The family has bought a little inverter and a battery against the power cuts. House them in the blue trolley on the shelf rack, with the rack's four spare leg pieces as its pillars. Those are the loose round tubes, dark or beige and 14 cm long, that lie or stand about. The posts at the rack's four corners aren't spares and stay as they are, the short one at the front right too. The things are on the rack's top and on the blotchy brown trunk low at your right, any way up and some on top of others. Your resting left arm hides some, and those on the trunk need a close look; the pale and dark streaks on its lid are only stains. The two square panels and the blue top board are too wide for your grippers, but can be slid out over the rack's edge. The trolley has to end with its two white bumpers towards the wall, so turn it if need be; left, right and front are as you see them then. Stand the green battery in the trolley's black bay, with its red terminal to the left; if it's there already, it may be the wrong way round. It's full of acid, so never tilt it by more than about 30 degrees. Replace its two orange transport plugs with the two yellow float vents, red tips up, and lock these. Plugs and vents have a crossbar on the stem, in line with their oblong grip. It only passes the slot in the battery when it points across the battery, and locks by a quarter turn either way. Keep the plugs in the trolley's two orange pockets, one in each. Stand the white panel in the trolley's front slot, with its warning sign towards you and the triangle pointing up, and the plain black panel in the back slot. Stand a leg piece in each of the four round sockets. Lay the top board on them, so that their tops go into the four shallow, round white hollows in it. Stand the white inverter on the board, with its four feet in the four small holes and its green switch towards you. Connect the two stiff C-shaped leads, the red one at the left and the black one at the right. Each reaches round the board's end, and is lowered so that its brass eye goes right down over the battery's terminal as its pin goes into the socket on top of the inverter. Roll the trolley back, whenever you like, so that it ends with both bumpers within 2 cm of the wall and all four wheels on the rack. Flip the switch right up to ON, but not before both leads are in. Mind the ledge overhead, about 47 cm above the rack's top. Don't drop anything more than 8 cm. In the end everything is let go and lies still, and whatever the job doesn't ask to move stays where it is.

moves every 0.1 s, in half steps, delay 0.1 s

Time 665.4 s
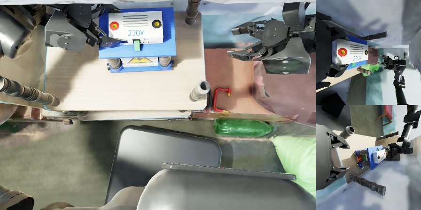C582 R553635315421557520525500597059e639598231 L478635326588548505505501400080e393586248

L496504497500500502521
L484482499500500500517
L469458501500500498506
L461446504
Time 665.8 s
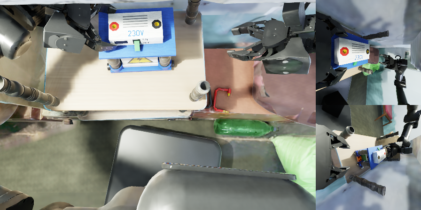C582 R553635315421557520525500597059e639598231 L475634325587549503504499400099e392586247

L461446504
L477464504
L493482505
L500492502
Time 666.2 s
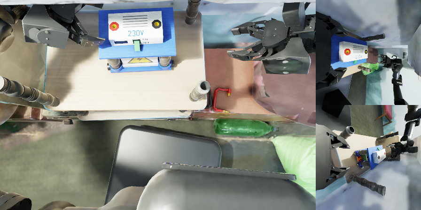C582 R553635315421557520525500597059e639598231 L470628325587549504505499400099e391584244

L500492502
L500492502
L500492502
L500492502
L500494502
hold
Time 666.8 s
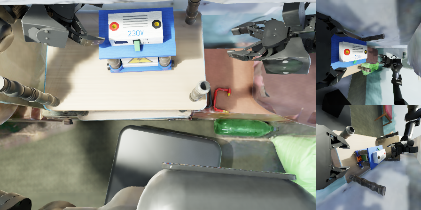C582 R553635315421557520525500597059e639598231 L470627325587549504505500400099e391584244

hold
hold
R513546486499500492500
R525592474497498483500
R531622461491498480500
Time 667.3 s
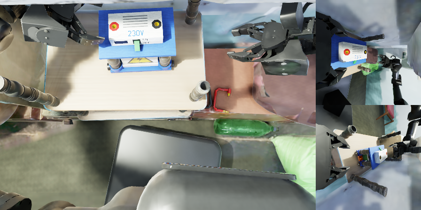C582 R555643313424562520524498597059e640598229 L470627325587549504505500400099e391584244

R529620460491498480500
R531620463491498478500
R531620463493498481500
R531620463493498481473
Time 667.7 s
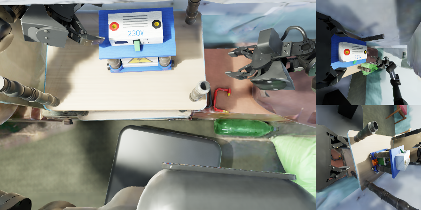C582 R561666307434573517523498597059e639602227 L470627325587549504505500400099e391584244

R531622461491498480473
R529618462491498480481
R529618462493498481495e487542496
R529618462493498481500e485544495
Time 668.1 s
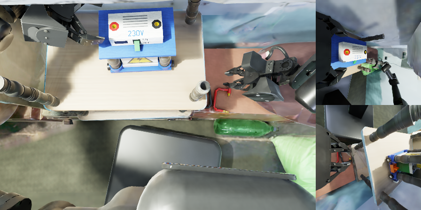C582 R568689300445583513520499598033e638607227 L470627325587549504505500400099e391584244

R529620460491498480500
R531620463493498479500
R531620461493498479500
R529620458491498480500
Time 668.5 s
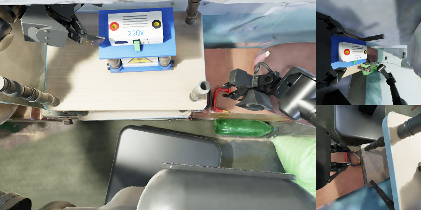C582 R573712294457590509519499598033e634616228 L470627325587549504505500400099e391584244

R531618461491498480500
R531618461493498481500
R531618461493498479500
R524596466495498483500
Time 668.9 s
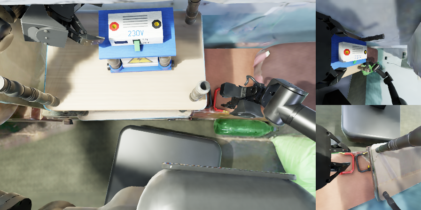C582 R580735287471595504517501599033e628624229 L470627325587549504505500400099e391584244

R519574473496498487500
R517554483497500491500
R513544484497500491500
R510532488497500493500
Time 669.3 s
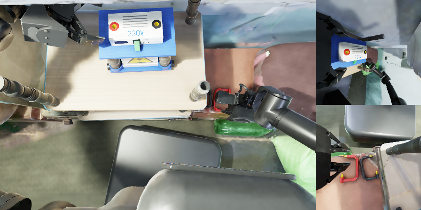C582 R583747283477597502517501599033e623630231 L470627325587549504505500400099e391584244

R506524491
R505512495
R503506496
hold
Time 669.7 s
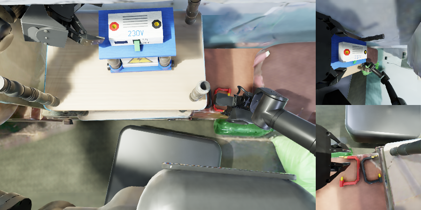C582 R583750282479598501517502599033e621632231 L470627325587549504505500400099e391584244

hold
R500518498
R498532498
R499530496498498498500
R499524496
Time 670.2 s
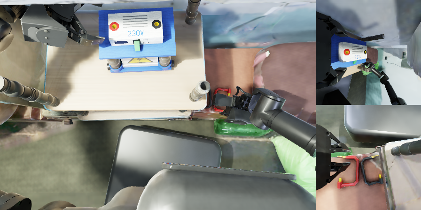C582 R583754282479598501516502599033e618634232 L470627325587549504505500400099e391584244

R498520500
R498520500
R500514498
R500514498
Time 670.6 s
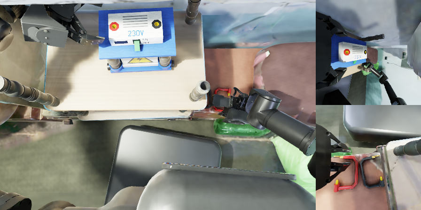C582 R582757282479598501516503599033e615636233 L470627325587549504505500400099e391584244

R500514500
R500516498
R500516498
R500510498
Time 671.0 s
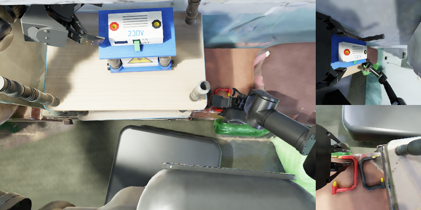C582 R582760282479598501516502599033e613637233 L470627325587549504505500400099e391584244

R500504498
hold
R502502498500500500467
R502502500500500500467
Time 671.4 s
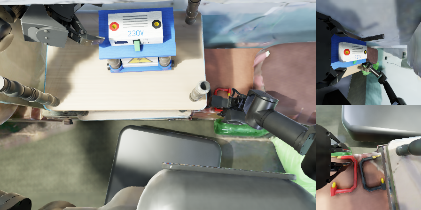C582 R582761282479598501516502599022e612638233 L470627325587549504505500400099e391584244

R502502500500500500479
R500500500500500500491
R500500500500500500491
R500500500500500500491
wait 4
R500484500
R500468500
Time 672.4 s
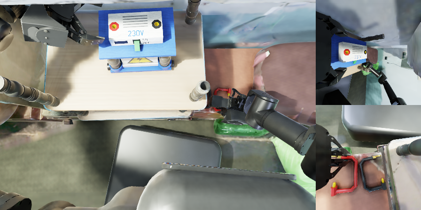C582 R582760282480598501516503599010e614636233 L470627325587549504505500400099e391584244

R500446502
R497430506
R495450507
R494478509
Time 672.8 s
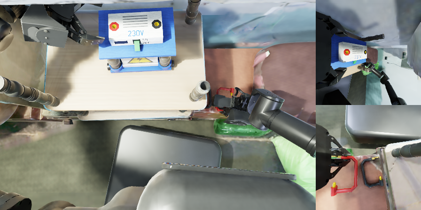C582 R582750282480598501516503599010e620632231 L470627325587549504505500400099e391584244

R497494504
R500496502
R500496502
R499496504
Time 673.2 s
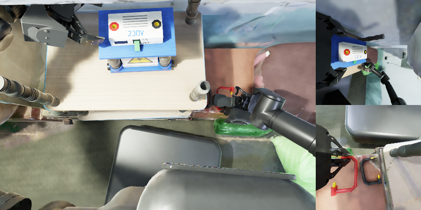C582 R582750281479598501516503599010e621631231 L470627325587549504505500400099e391584244

R499498504
R499498504
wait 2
R489452490499500506491
R479406480498498514491
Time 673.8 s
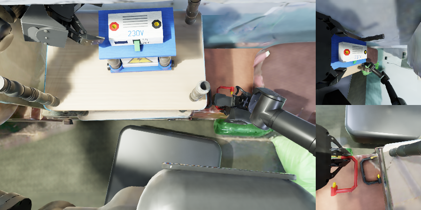C582 R581747281478598500516504599010e623629230 L470627325587549504505500400099e391584244

R477380482497496516491
R480378485498496514491
R482378489500496512491
R484378489500496510491
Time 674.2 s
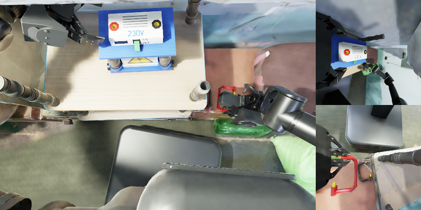C582 R577723277468595497514508599010e634617225 L470627325587549504505500400099e391584244

R487376492499494508491
R489376494501494506491
R494376499503494505491
R494376497501494504491
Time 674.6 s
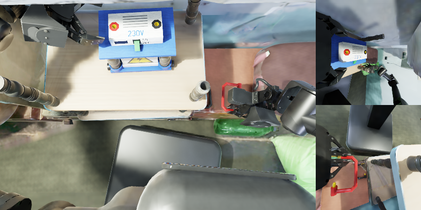C582 R575699274464593494510510599010e640604221 L470627325587549504505500400099e391584244

R498374502502494502491
R499374504504494501491
R499376506504492501491
R497376506504492501491
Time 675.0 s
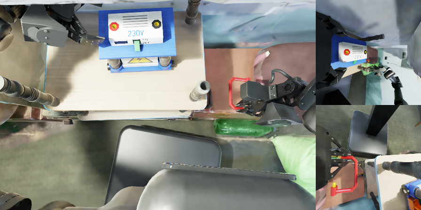C582 R575674273463592492505511599010e644594217 L470627325587549504505500400099e391584244

R485376506506488499491
R473378504508484499491
R449388500508478501491
R436398497508476499491
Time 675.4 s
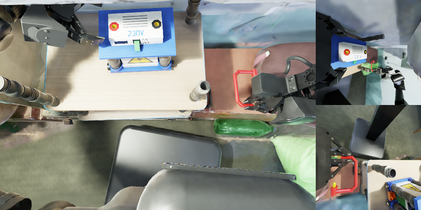C582 R570651272464593489495509599010e644590220 L470627325587549504505500400099e391584244

R408422493510468502491e472544581
R394442492510464502491e456554604
R379474486508464503491
R376492487508464503491
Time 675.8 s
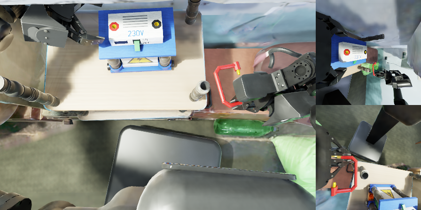C582 R551639271466593487473504596010e636596236 L470627325587549504505500400099e391584244

R377514485506462501491
R380528490507462497491
R389546496505464493491
R395558499505466493491
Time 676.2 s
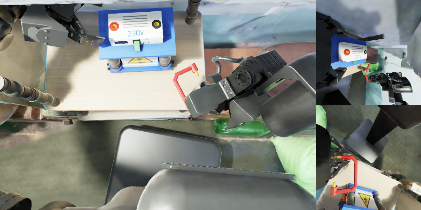C582 R527644269471594484450500586010e619602257 L470627325587549504505500400099e391584244

R408574507506470489491
R417584510506472487491
R435584513506476487491
R449582516504480487491
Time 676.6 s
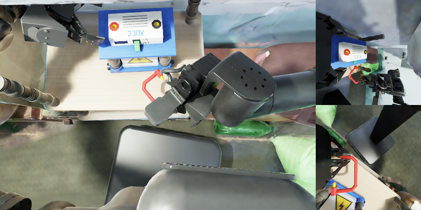C582 R510658271481597483433500574010e601604269 L470627325587549504505500400099e391584244

R463574516504484487491
R471568515504488488491
R478560512504490490491
R482558511503492492491
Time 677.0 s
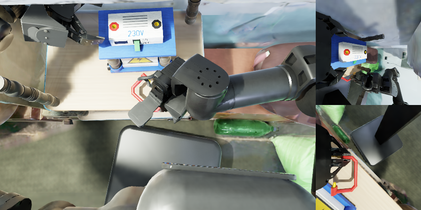C582 R503671274490598485426503568010e590606272 L470627325587549504505500400099e391584244

R491548505503496496491
R498538500
R500528498
R500522500
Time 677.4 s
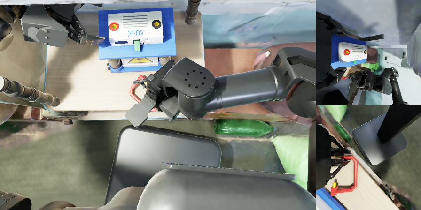C582 R502678275492599486425503567010e587608272 L470627325587549504505500400099e391584244

R500512500
R500506498
R500506498
R500504498
R500504498
R500504498
R500504498
R500504498
hold
R500502498498500500523
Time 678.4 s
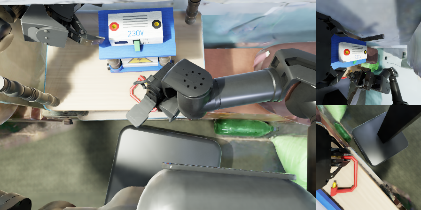C582 R502680275491599486425503566010e587609272 L470627325587549504505500400099e391584244

R500502498498500500523
R500500500500500500519
R500498502500500500505
hold
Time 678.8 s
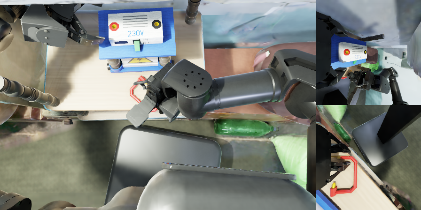C582 R502680275492599485425504567032e587609272 L470627325587549504505500400099e391584244

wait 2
R501476504
R503454509
R502440512
R504440513
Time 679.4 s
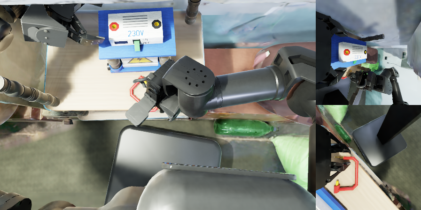C582 R502674275492599485425504566032e587606273 L470627325587549504505500400099e391584244

R503464509
R499486504
hold
hold
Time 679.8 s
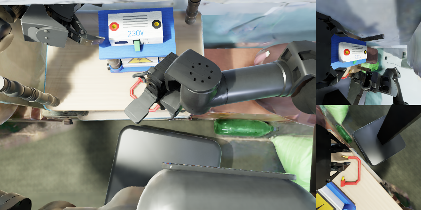C582 R503669277492599485425504566032e591604272 L470627325587549504505500400099e391584244

R526474468492512513500 L520488467507516495500
R549448435484526526500 L540474434514534490500
R573440429481536529500 L549474415514544488500
R582444437481538527500 L549478415514544490500
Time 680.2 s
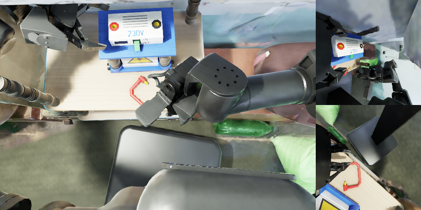C582 R511661267476595479436501577032e604607265 L476622315589544490485508401099e391585243

R598458460485542520500 L549490411515542496500
R609468480486546512500 L553498403516544501500
R616480499489546504500 L547530402516538513500
R617488514492544501500 L538558409516530523500
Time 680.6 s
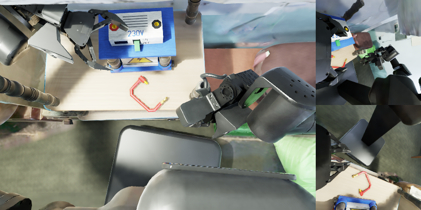C582 R532654262461590479462505592032e626609245 L485623296583548470458518411099e390585243

R616506523492546497500 L523578425517514533460
R613518529491548494500 L510590443518502539460
R603538525489550492500 L509582447522500538460
R593552526489554492500 L515572448526500537460
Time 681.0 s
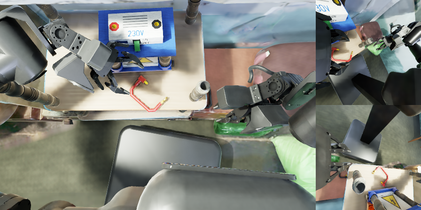C582 R554657267458590488495511599032e639603227 L488641285565572475449517416060e390584242

R573572514487554492500 L518554450531500532472
R561584512487552492500 L522540451534502528483
R540598503487550494500 L515538462531506532495
R530610501487552494500 L507542471529508535500
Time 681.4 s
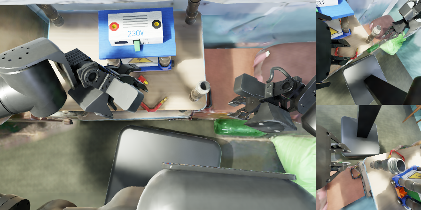C582 R566673271460592497532517593032e641605219 L491651277546589494444524420033e392583245

R515618496485550495500 L489554492520506538500
R509622497487550496500 L473564504511506542500
R504622503487548494500 L467558515504504537500
R503624505485548493500e453584492 L471546517499502528500
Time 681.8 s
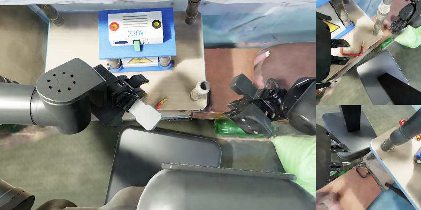C582 R568697273464593504563521575032e635619217 L487662278520598503435515425033e399581256

R501620516485548491500e443582503 L475536518501500520500
R504620523484548487500 L479528515499500516500
R503616531484548485500 L484520510498500514500
R504612539484548485500 L488514510500500510500
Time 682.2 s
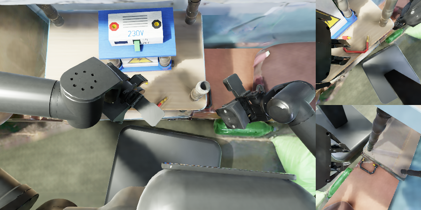C582 R570720278475597506586519548032e621635219 L483668281507600502434506425033e404580262

R506608548482548485500e413554548 L493508505
R507604556483546483500e410538566 L498504502
R507580552489536484500
R501558541490526488500
